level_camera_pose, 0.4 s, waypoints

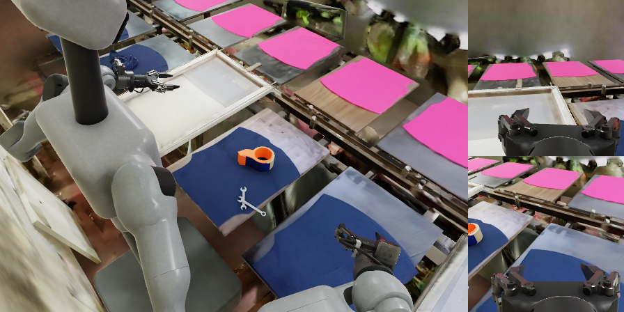R 345 749 398, 25 58 78, 95 2 -32, 89. L -243 754 1079, 86 28 42, 45 -3 -89, 89. Camera 997, 0 75 66, 100 -1 0
R586687349525558578595502468089 L439688520586528542545497411089

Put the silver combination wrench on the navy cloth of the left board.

L444691512588534535538498407083
